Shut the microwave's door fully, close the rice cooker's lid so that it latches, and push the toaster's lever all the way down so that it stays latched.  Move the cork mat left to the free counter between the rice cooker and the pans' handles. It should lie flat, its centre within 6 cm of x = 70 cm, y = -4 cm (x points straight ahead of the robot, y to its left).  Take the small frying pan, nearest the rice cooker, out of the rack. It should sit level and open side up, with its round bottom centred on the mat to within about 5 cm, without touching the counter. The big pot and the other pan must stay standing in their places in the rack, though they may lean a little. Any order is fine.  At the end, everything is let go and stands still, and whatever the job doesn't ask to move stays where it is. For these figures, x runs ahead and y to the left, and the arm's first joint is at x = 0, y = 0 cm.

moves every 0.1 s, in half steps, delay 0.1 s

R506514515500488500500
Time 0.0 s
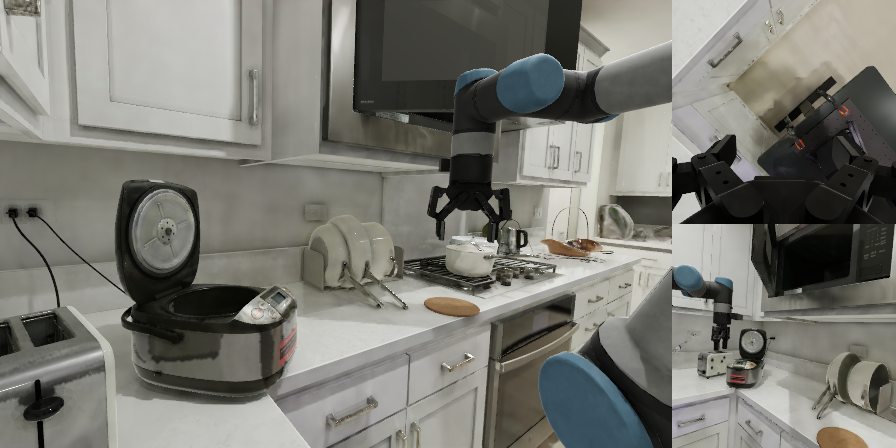C505 R563522407500600500599500488085

R512528531500476500500
R523552558500452500500
R532574579500434500500
R540594596498418500500
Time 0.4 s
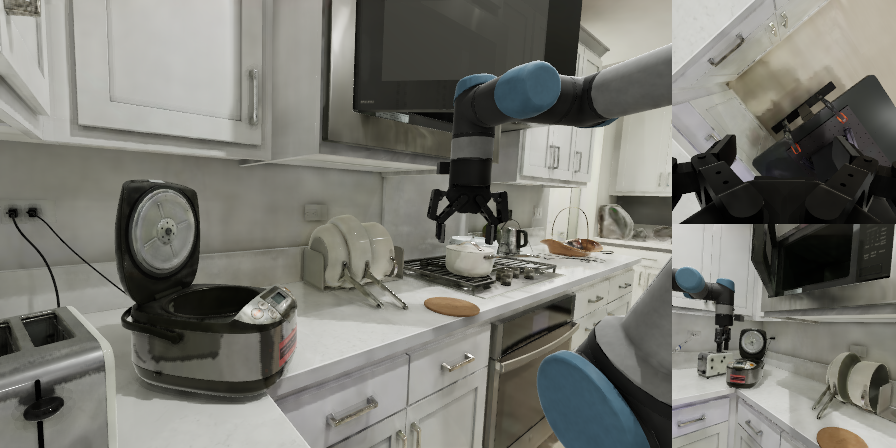C505 R564524410500600501600500498085

R543606608498408498500
R546610617498402498500
R549612621498400498500
R549608627498398498500
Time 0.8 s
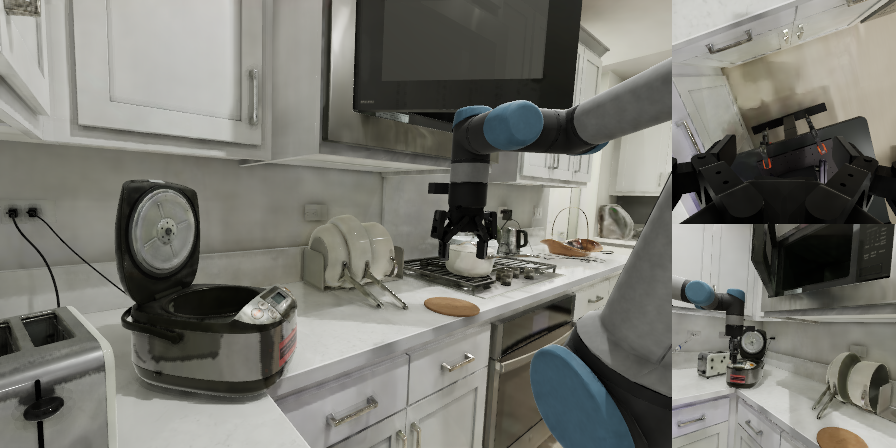C505 R569536423500600501594500533085

R550602633498398498500
R549592639498398500500
R550584647498398500500
R549572657500398500500
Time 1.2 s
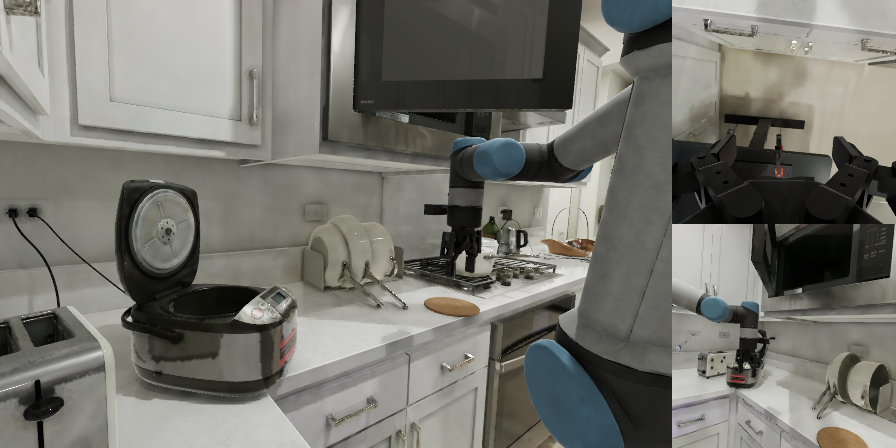C505 R575549441500600500568500573085

R548562663500398500500
R547556670500398500500
R547550674500396500500
R547548676500396500500
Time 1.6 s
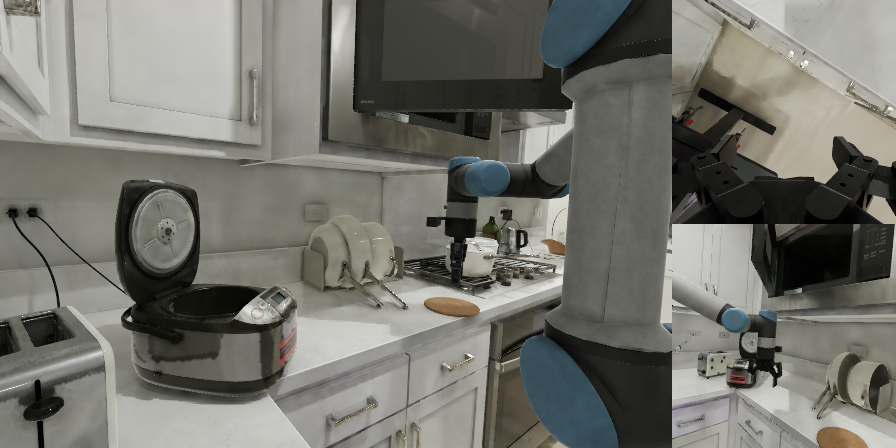C505 R580555458500600500536500593085

R547546676500396500500
R545546676500398500500
R545546676500398500500
R545546676500398500500
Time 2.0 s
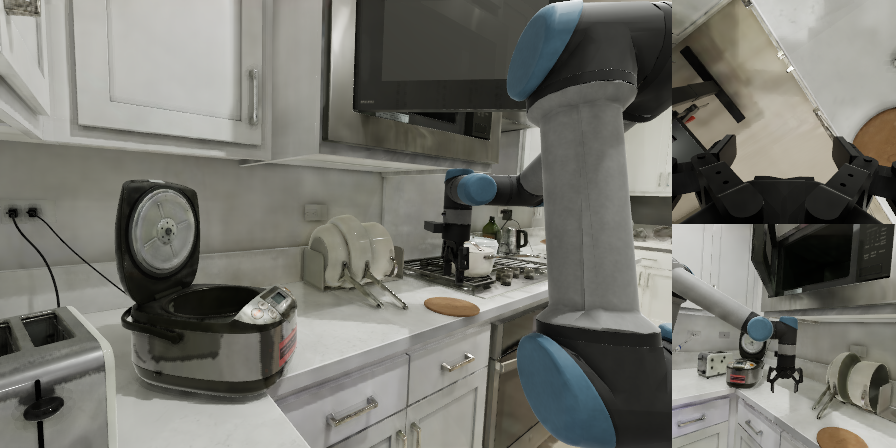C505 R585560480500600500494500600085

R545546676498398500500
R547546676498398500500
R547548676498396500500
R547546670498400500500
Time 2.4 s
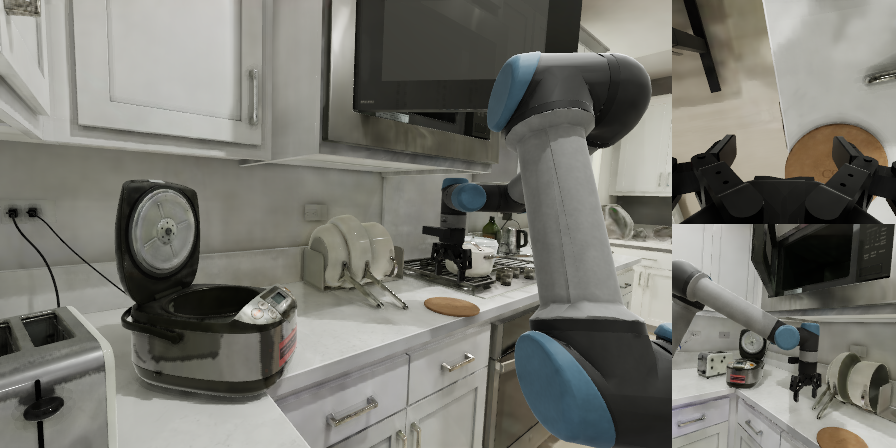C505 R590565501500600500453500588085

R544546666500402500500
R539540640500416500500
R532534619500430500500
R524526580498452500500
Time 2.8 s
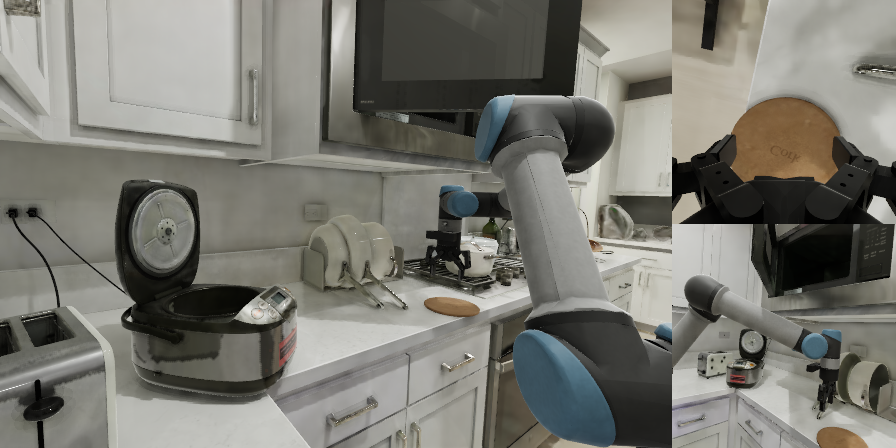C505 R595570521500600500422500563085

R516518548498470500500
R509512525498484500500
R505508511498492500500
R504506503
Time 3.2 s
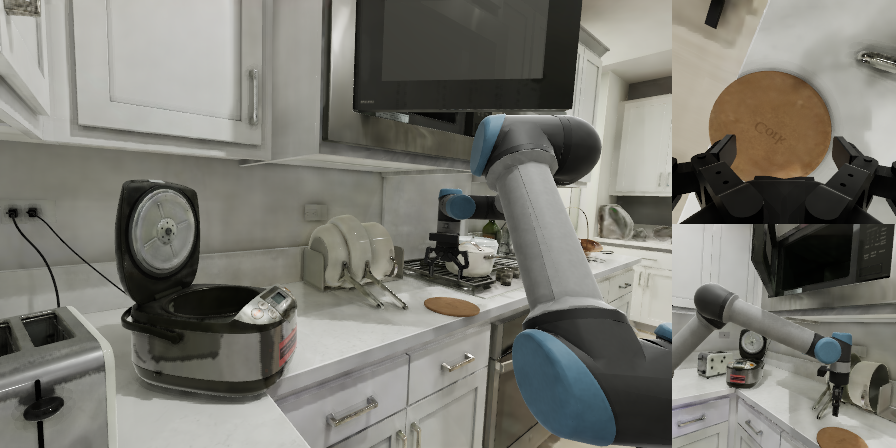C505 R597572529500600500413500549085

R504506500
R502506498
R502504498
hold
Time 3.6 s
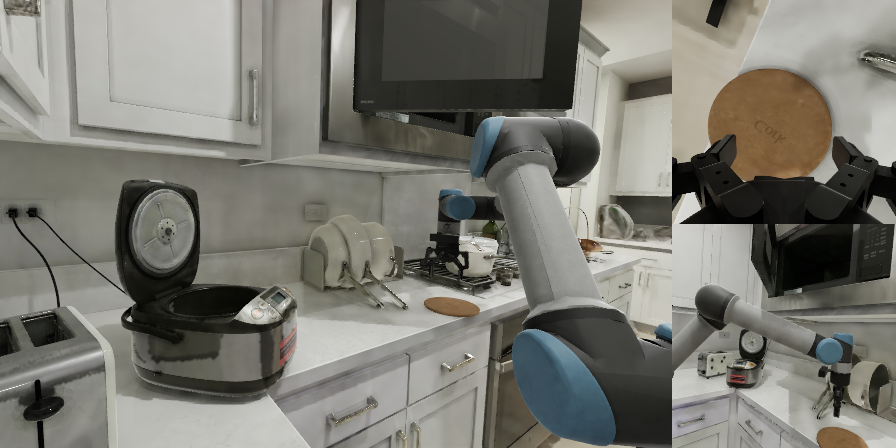C505 R598572529500600500412500548085

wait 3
R514510514500504500500
R527520527500506500500
R555540554500512500500
R578556575500516500500
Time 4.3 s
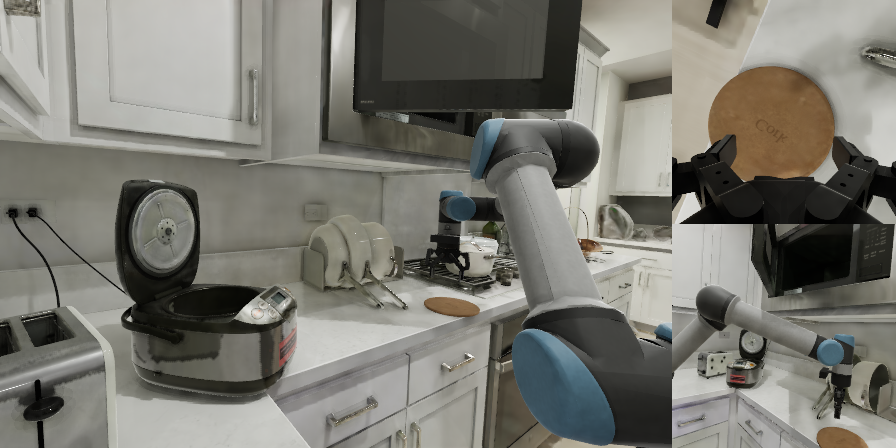C505 R599574531500600499413500549085

R598570597500522500500
R614580609500524500500
R614584609500524500500
R609586606500522500500
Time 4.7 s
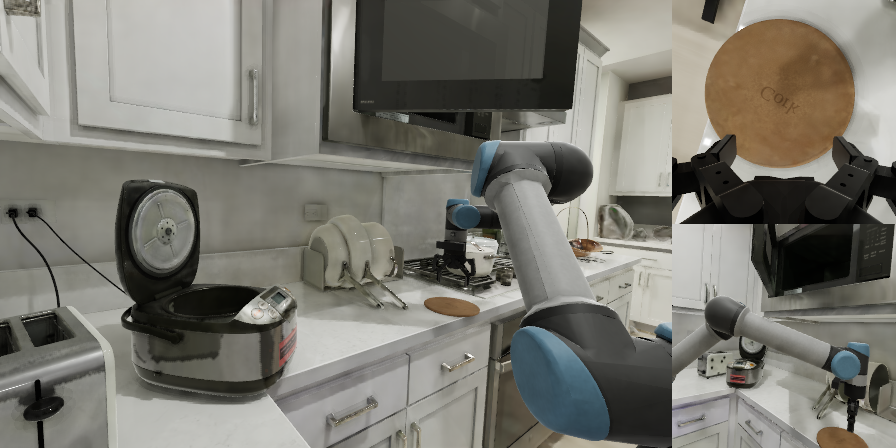C505 R610581541500600499417500556085

R584584581502516500500
R559580557502512500500
R536560534502508500500
R519540520
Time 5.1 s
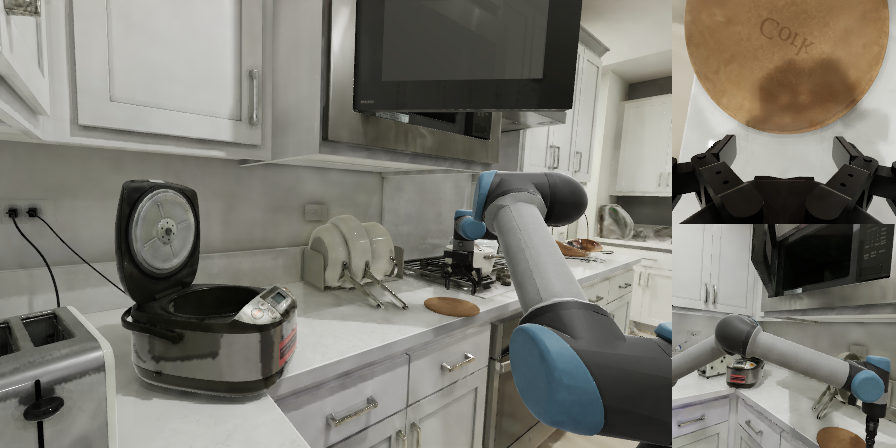C505 R620591551500600500422500562085

R509522511
R505510507
R502504504
hold
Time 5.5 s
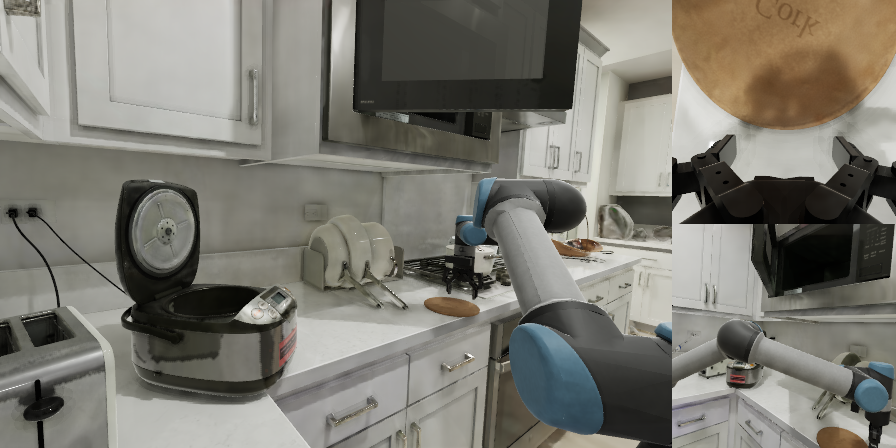C505 R622595553500600500423500563085

hold
hold
hold
hold
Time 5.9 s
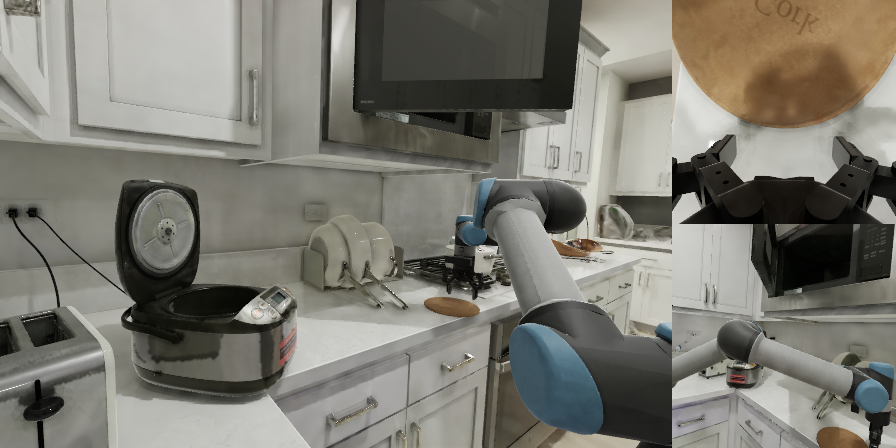C505 R622595553500600500423500564085

R498508498
R498516498
R493520491
R488522485
R476516467
R462508452
